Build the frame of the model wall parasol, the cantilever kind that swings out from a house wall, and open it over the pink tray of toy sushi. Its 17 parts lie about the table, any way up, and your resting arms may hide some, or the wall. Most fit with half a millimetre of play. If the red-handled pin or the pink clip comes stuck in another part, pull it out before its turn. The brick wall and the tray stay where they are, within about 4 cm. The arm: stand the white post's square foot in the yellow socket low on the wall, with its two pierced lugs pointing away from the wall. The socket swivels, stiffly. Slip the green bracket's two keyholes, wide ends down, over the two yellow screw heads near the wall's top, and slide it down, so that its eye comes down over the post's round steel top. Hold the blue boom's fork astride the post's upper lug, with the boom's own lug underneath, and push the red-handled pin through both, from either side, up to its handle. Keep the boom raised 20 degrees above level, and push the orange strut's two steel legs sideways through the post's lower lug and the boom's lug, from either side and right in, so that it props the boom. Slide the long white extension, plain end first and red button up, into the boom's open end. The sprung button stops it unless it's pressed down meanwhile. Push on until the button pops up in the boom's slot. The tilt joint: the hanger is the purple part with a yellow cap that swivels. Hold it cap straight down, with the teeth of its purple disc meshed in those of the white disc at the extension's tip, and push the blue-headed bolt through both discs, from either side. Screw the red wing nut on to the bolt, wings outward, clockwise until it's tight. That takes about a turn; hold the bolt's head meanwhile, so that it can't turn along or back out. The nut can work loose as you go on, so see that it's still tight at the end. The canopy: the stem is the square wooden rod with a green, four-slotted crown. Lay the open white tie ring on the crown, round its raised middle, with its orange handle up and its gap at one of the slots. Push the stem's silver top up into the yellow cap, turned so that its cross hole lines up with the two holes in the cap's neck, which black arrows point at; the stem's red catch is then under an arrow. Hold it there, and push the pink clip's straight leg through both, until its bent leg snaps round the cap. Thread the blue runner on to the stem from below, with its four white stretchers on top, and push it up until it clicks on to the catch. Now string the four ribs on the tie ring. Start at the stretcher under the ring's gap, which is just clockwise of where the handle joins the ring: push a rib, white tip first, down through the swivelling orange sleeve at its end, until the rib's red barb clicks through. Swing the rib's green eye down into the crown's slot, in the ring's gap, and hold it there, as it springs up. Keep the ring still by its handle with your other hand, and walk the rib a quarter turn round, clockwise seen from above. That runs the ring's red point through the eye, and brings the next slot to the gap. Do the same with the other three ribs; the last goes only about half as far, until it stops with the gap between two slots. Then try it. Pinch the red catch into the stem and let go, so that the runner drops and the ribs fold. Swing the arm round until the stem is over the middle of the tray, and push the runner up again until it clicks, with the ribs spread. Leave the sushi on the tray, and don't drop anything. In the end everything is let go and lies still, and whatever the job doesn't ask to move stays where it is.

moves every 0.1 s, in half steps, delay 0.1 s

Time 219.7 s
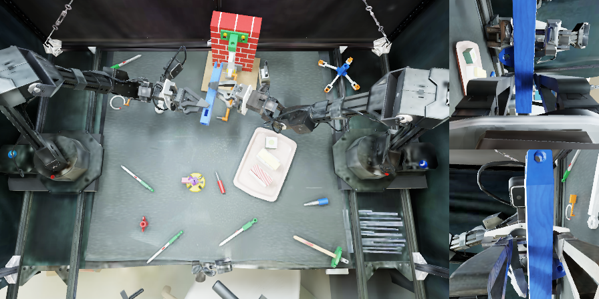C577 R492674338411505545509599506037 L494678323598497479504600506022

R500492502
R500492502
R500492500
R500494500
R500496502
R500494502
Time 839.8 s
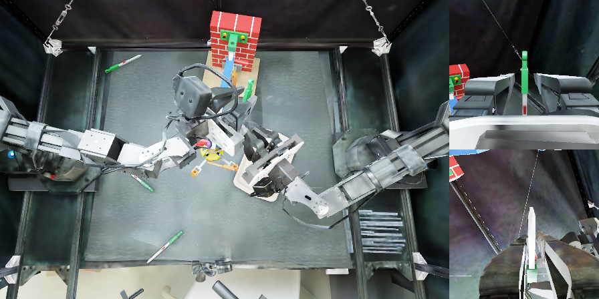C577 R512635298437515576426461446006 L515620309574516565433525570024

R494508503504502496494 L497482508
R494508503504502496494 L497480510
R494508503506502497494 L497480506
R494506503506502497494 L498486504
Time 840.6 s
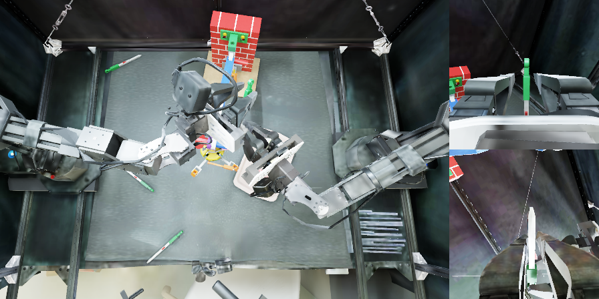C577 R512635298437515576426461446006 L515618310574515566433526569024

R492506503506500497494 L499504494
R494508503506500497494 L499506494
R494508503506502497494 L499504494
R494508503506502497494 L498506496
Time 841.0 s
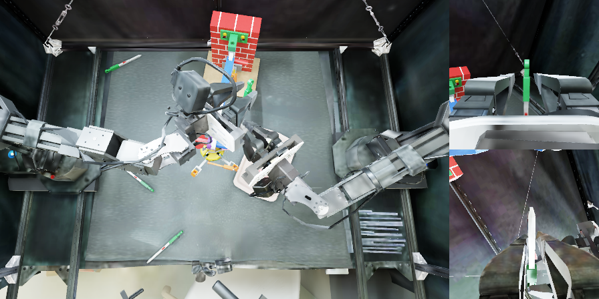C577 R512635298437515576426461446006 L515618310574515566433526569024

R494508503506502497494 L499504494
R492508503504500496494 L498504496
R494508503504502496494 L499506494
R494508503504502496494 L499504494
R494510503506502497494 L499504494
R494508503506502497494 L499506494
R494508503506502497494 L499504494
R494508503506500497494 L499502494
R494508503506500497494 L499502494
R492508501504500496494 L501502494
R494508503504502496494 L499502494
R494508503506502497494 L501502494
R494506503506502497494 L501502494
R494508503504502496494 L499502494
R494508503506502497494 L499502494
R494508503506502497494 L498502496
R494508503506502497494 L498502496
R494508503506502497494 L499502494
R492510503506502497494 L499502494
R492508503506500497494 L499502494
R494508503506502497494 L499502494
R494508501504500496494 L501502494500502502476
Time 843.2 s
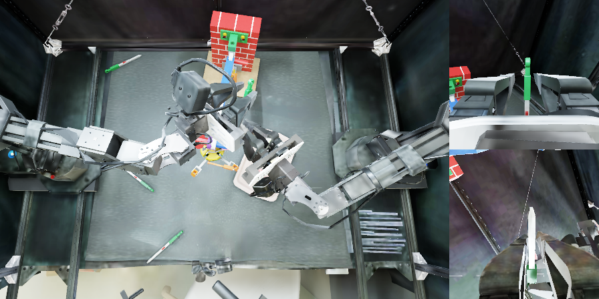C577 R512635298437514576426461446006 L515618310573515566433526569024

R494508503504502496494 L499500492500502502476
R494508501504500496494 L499502494500502502488
R494508503506502497494 L498500498500500500493
R494506503506502497494 L498500496500500500493
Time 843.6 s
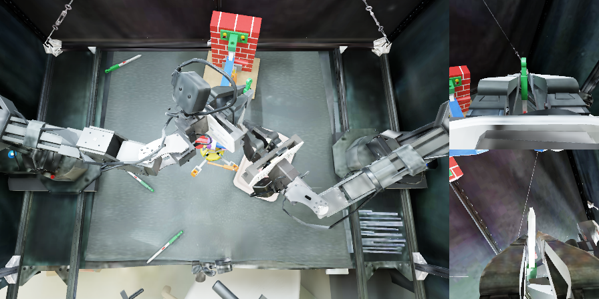C577 R512635298436515576426461445006 L515618310574515566433526569007

R494506503506502497494 L498500496500502500493
R493508505506502497494
R494506503506502497494
R494506503506502497494
R493508505504502496494
R494508503504502496494
R493506505506502497494
R494508503506502497494
R496508504504502496494
R495508506506502497494
R496508504506502497494
R496508504506502497494
R494508503506502497494
R496508504506502497494
R496508504506502497494
R496506504506502497494
R496508504506502497494
R496506504506502497494
R496506504506502497494
R495508506506502497494
R496508504504502496494
R495508506506504497494
R495508506504504496494
R495508506506504497494
R496508504504504496494
R495508506506504497494
R495508506504504496517
R495508506506504497517
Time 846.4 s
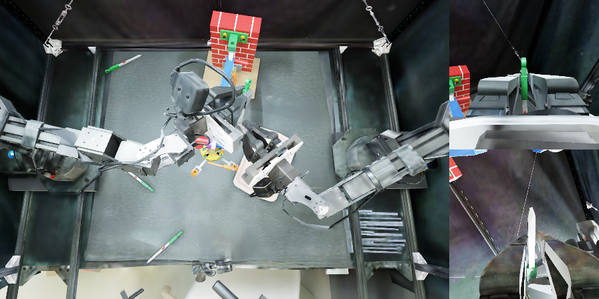C577 R511635298436515575426461445009 L514618310574515565433526570007

R496508504506502497513
R494508503504502496500 L502498504
R494506503 L501496506
R494508503 L502500504
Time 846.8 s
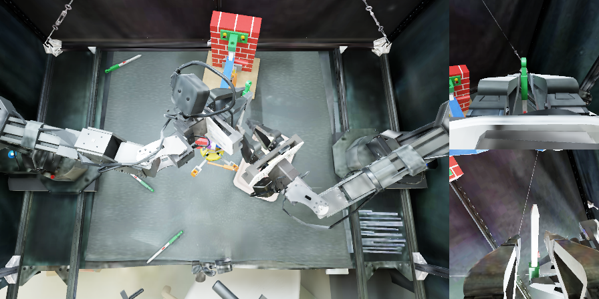C577 R512635298437515576426461446021 L514619309574515565433526570007

R494506503506502497500 L502500504
R494508503 L502500504
R492508503506502497500
R492506501 L501498506
R494508503 L501500506
R494508503 L501500506
R492506503 L501498506
R492508503 L500498504
R492508503 L502498504
R494508503506502497500 L500498504
R492506503 L502496504
R494508503504502496500
R492508501 L500498504
R492506503 L500498504
R492508503506500497500 L500498504
R492506501506500499500 L502500504
R492506501
R494508503504502496500 L500498504
R494510503504502496500 L502500504
R494510503504502496500 L500498504
R494508503504502496500 L500498504
R494508503504502496500 L502496502
R494508503506502497500 L502498504
R494506503506502497500 L500498504
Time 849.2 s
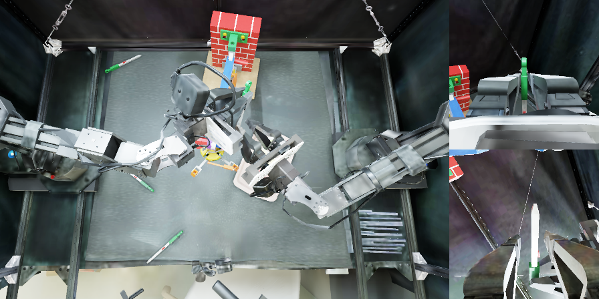C577 R512635298437515576426461446021 L514619309574515565433526570007

R494508503506502497500
R492506503 L502498504
R508500485502500498500 L502500504
R524494464 L502496504
R538492446 L500498504
R543494436502498498500
R539490476494500499500
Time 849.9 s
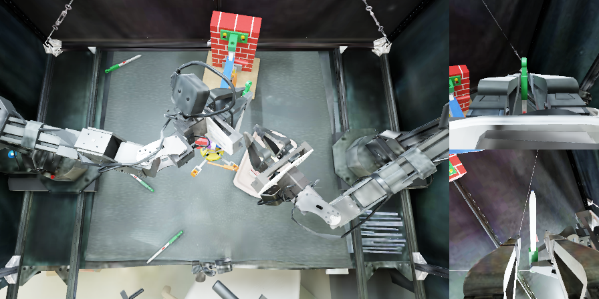C577 R517633292437515576426460446021 L514619309574515565433526570007

R533488514486502502500 L502498504
R535484548477504506500 L502498504
R540486561471504507500 L500498504
R527492545481504504500
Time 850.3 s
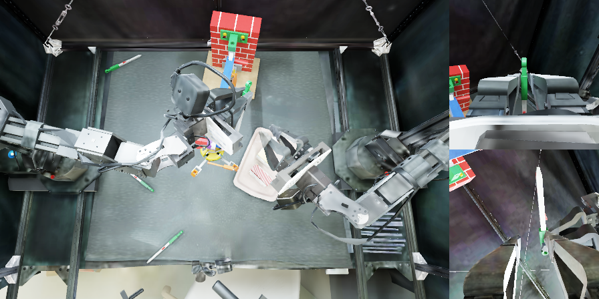C577 R526628296436524573428448454021 L514619309574515565433526570007

R532496542479502504500 L498504480502498502493
R538496542475500507500 L495510455
R528500535481500504500 L499510454
R529500533483500506500 L499510438500498502493
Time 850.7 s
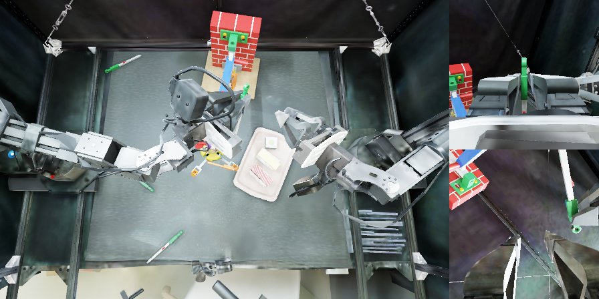C577 R533625303434531568432436464021 L513620305573516566432525569007

R531500529481500508500 L495516431502494504493
R531502529481500506500 L496514427502494504493
R531502527479500508500 L479524431503492506493
R531504525479498510500 L464532442507488509493
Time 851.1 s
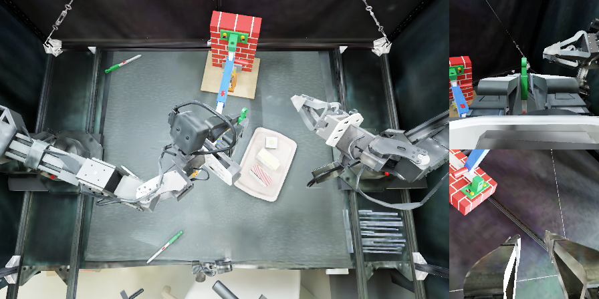C577 R540623308431536563438426474021 L511623294570517569429521567007

R530504523481498510500 L459538449507486511493
R528504519483498508500 L452544479511484513493
R527504515485496508500 L445548506514482516493
R523506512485496508500 L441546526514482516493
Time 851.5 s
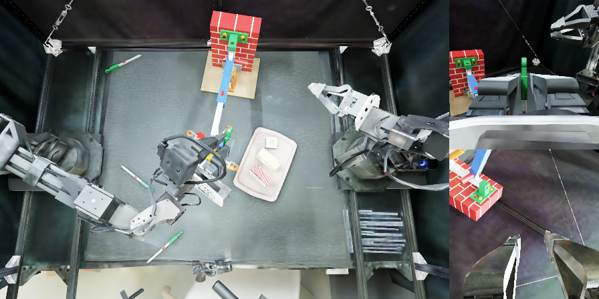C577 R548620313426537555447417484021 L503629290561518577421512560007

R502518500485500504500 L441544526515484514493
R481526488484504502500 L439546522517488512493
R475526485490504499500 L459534512513492507493
R464534478486504499500 L483532490508502503493
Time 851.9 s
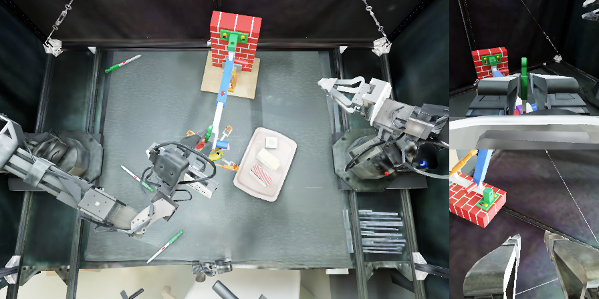C577 R550621313423538551453412495021 L494638295553516583415501553007

R459540471478506500500 L501536474504508500493
R451546465470506503506 L505528476502510502493
R451548465467508505506 L504518484502506502493
R451548465465510504506 L501510494
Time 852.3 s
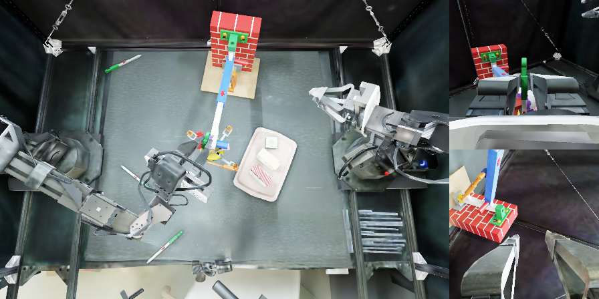C577 R545625308422543546458410514026 L494641292556515581418500557007

R454550463466512502500 L500508496
R455552465466512502500 L500506496
R457550465466512502500 L501506494
R457550465466512502500 L501506494
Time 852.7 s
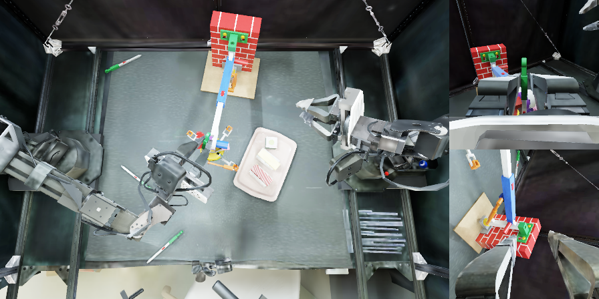C577 R540631302422549540466414538029 L494641292556515581418501557007

R459550467464514502500 L501506494
R461548470464514502500 L501506494
R461550470464514500500 L500506496
R463552470464516500500 L500504498
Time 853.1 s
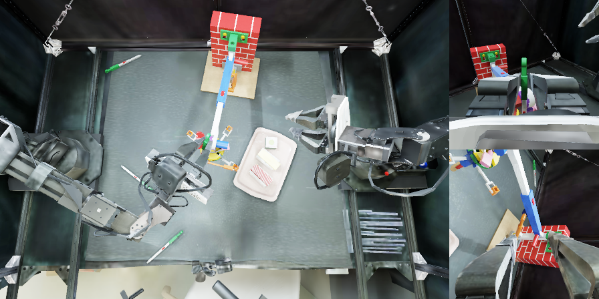C577 R536637297423554533474425561029 L494642291556515581418500557007

R463550470464518500500
R465550470466518498500
R465550470466518498500
R465546472466518500500
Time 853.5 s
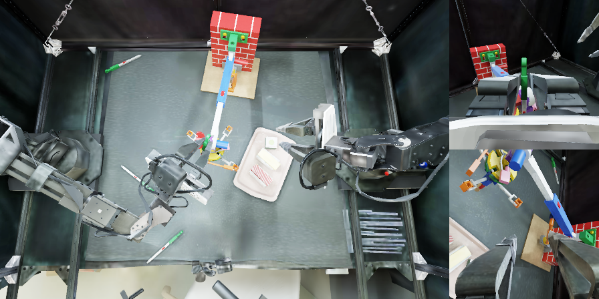C577 R532644291425560528483441579029 L494642291556515581418500557007

R465544472464518500500
R467546472464520498500
R467546472464520498500
R467544474466520498500
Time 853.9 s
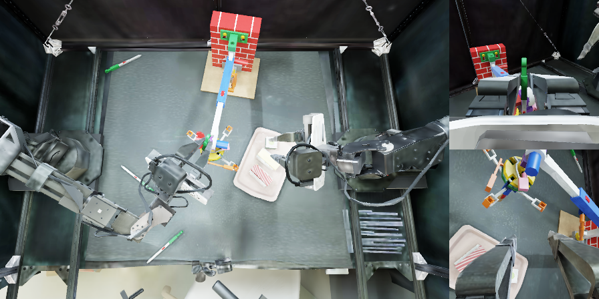C577 R529650286427564522494461592029 L494642291556515581418500557007

R464544476466522498500
R464544476466522498500
R464542476466522498500
R462542478466522498500
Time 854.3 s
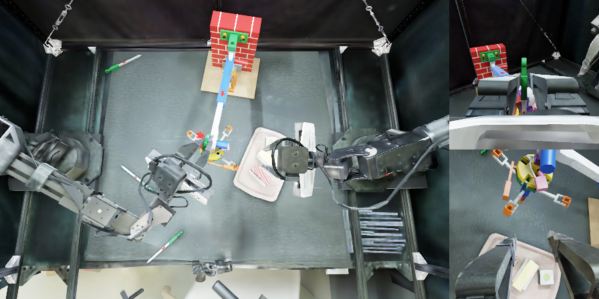C577 R525655282428568517507483598029 L494642291556515581418500557007

R462538482470520499500
R467530488480514498500
R468526495490508499500
R468522501
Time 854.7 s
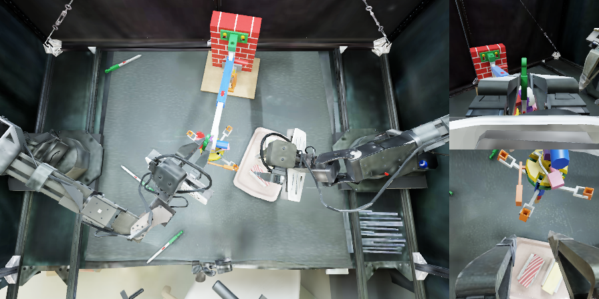C577 R521659279429569513517498599029 L494642291556515581418500557007

R468520501
R470520503500502498500
R470518503498502500500
R472518503
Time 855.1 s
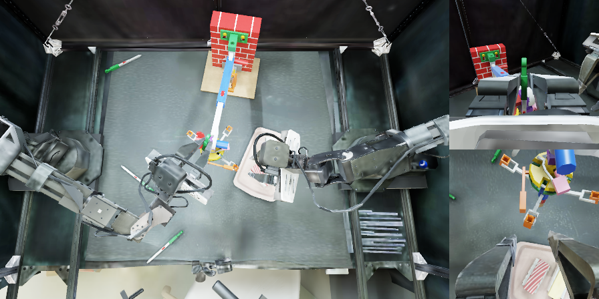C577 R518660279428569513517500599029 L494642291556515581418500557007

R471518505498502498500
R476516501
R482516502
R486516502
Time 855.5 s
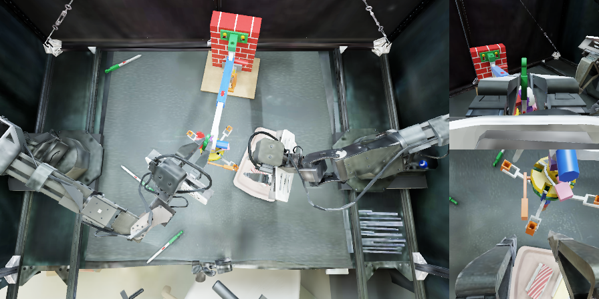C577 R516661279428569512518502598029 L494642291556515581418500557007

R488514503
R488514503
R488514503
R487512505
R487512505
R487512505
R488514503
R488516503
R488512503
R488514503
R488514503
R488514503
R490514503
R490514503
R488512503
R488514503
R490514503
R488512503
R488512503
R488512503
R488514503
R490516503
R490514503
R483518504504502496500
R479520504504504496500
R477518504
R477520504
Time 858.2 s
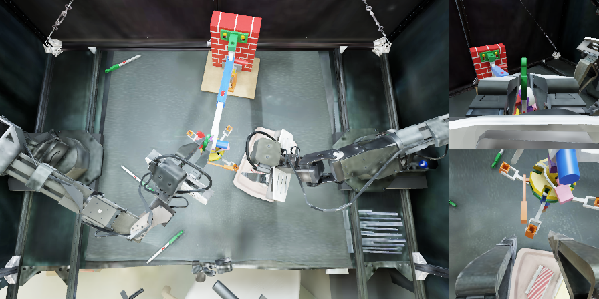C577 R514661279428568513520501598029 L494642291556515581418500557007

R477522504502504498500
R478520502
R478520502
R476522501504502496500
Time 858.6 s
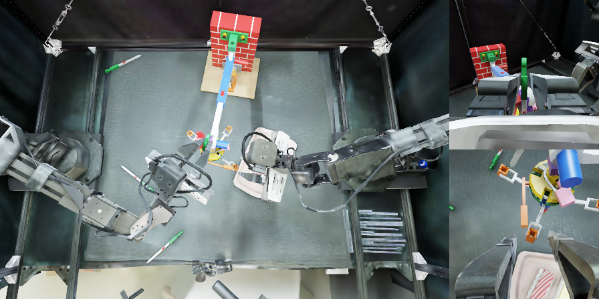C577 R513663279428568514521501598029 L494642291556515581418500557007

R476520501
R476520501502504496500
R476520501
R478520502
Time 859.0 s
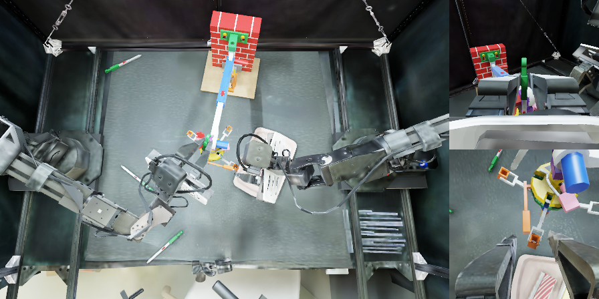C577 R510664279429568516522501597029 L494642291556515581418500557007

R480520502504504498500
R477522504
R479522504
R478524500
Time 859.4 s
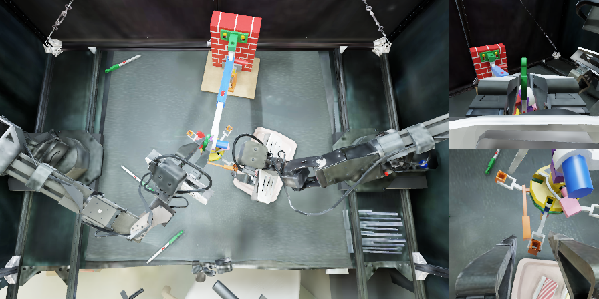C577 R509666280429568518524500597029 L494642291556515581418500557007

R478524500
R478522500
R480524502
R477524506
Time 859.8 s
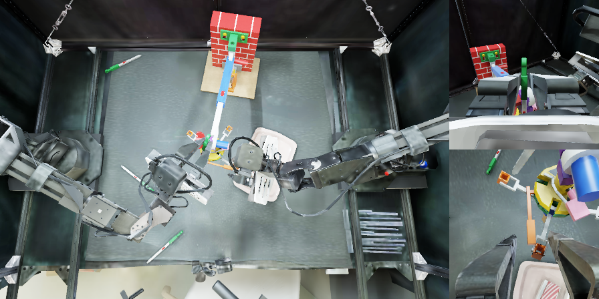C577 R507667279429568518524500597029 L494642291556515581418500557007

R479524506
R485516504
R490504501500500498500
R494502501
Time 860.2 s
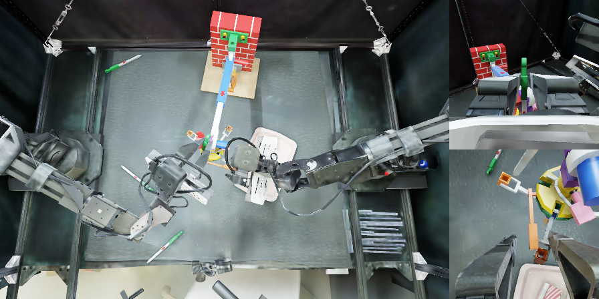C577 R506668279429568517524500597029 L494642291556515581418500557007

R494502503
R491504505
R491504505
R491504505
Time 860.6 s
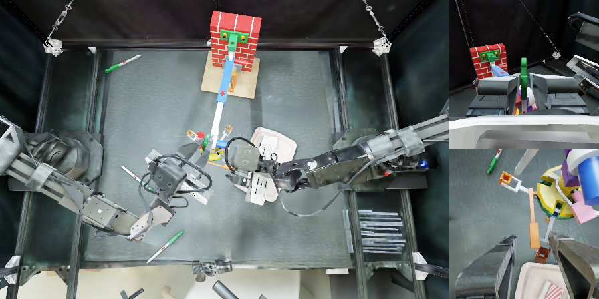C577 R506668279429568517524501597029 L494642291556515581418500557007

R491506505
R491506505
R491506505
R491506507
R491506505
R494506503
R494508503
R494508503
R494506501
R494506503
R494508503
R496508504
R496508504
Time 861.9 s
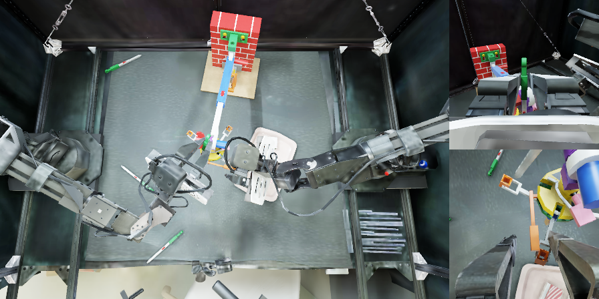C577 R505667279429568517524500597029 L494642291556515581418500557007

R496510504
R496510504
R496510504
R496510504
R496510502
R496508504
R496510502
R496510502
R499514506
R501520508500500496500
R501522506
R503524506
R504520502
R502514500
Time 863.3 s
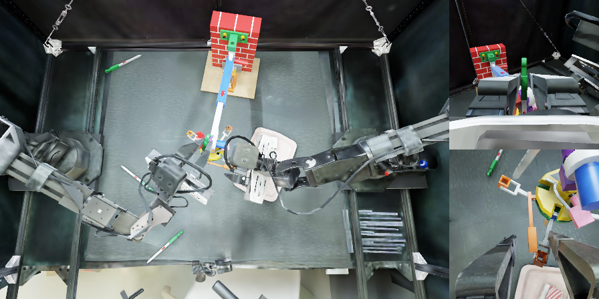C577 R505668279429568517524501597029 L494642291556515581418500557007

R498508500
R496506500502500498500
R496504498
R496506498
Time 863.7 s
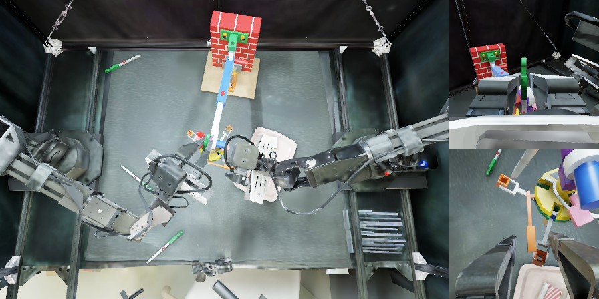C577 R505668280429568517524500597029 L494642291556515581418500557007

R496506498
R496506498
R496508498
R496506498
R498508498
R498508498
R496506498
R498508498
R498508498
R496508498
R496506498
R496508498
R496506498
R498508498
R496508498
R496506498
R496506498
R496506498
R496506498
R496506498
R498508498
R498508498
R496506498
R496508498500500498470
R498506498498500498470
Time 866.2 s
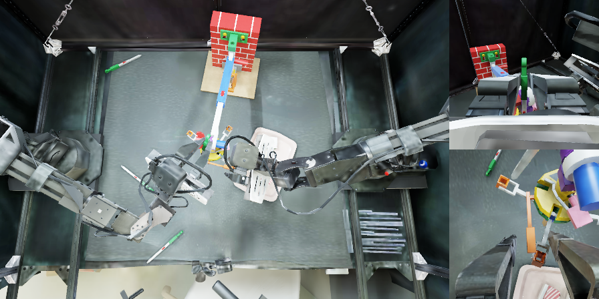C577 R505668280429568518524500597017 L494642291556515581418500557007

R498506498500500498483
R498508500500500498493
R498506498500500498493
R496504498500500500493
R498504498
R498506498
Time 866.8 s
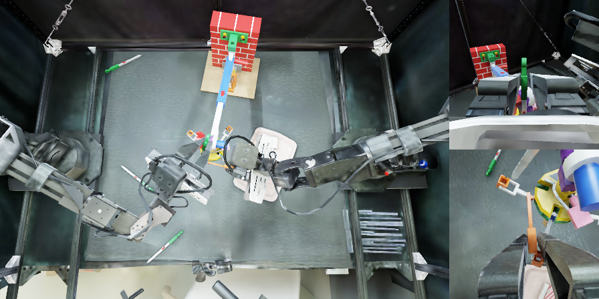C577 R505668280429568518524500597008 L494642291556515581418500557007

R498508498
R498508498
R498508498
R498508498
R500508498
R498508498
R498508498
R498508498
R498506498
R498508498
R498508498
R500506498
R500506498
R500506498
R500506498
R500506500
R500506500
R500506498
R500506498
R500506500
R500506500
R500506498
R500504498
R500504498 L496498498500502500493
R500504500 L490496495500504498493
R502506498 L487500493502506498493
R500508498 L487500489502508498493
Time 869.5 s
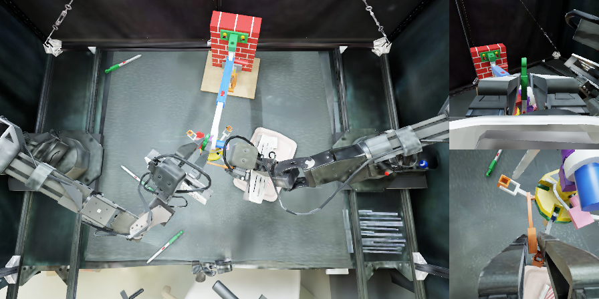C577 R505668280429568518524500597007 L493642291557514581418499558007

R500508498 L489502487502508498493
R502506500 L490502485502508498493
R502504498 L493502489502506498493
R500504498 L495498493
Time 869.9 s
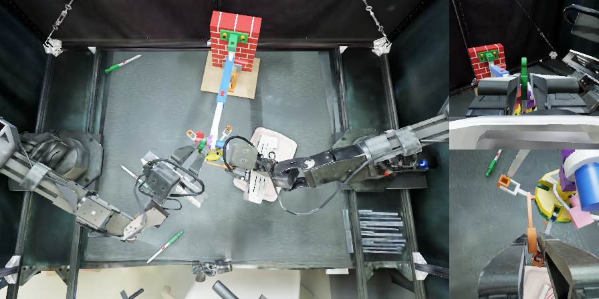C577 R505668280429568518524500597007 L492644289560513579420499561007

R502504498 L498502496
R500506498 L500504496502502500493
R500504498 L500504496
L500504496
